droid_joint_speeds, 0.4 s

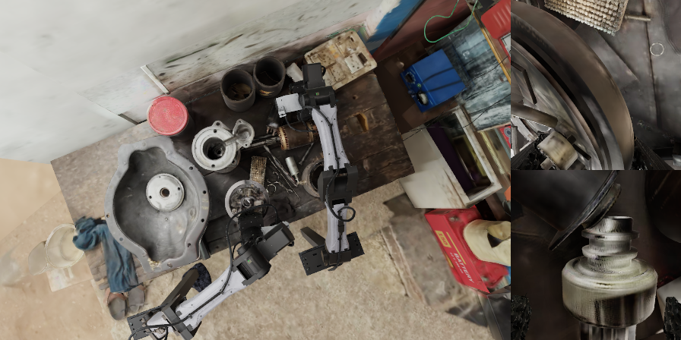R joints -11 141 128 -65 -10 -98, 522 -381 61, 23 13 -96, 97 -7 22, 77. L joints -71 125 130 -84 -29 35, 225 -94 204, 51 0 -86, -84 23 -50, 44. Camera 292 -147 1404, 5 -1 -100, -35 -94 0

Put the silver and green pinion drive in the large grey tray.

[0.01, 0.06, -0.07, 0.14, 0.00, 0.02, 0.18, 0.12, -0.48, -0.34, 0.01, 0.14, 0.19, 1.00]
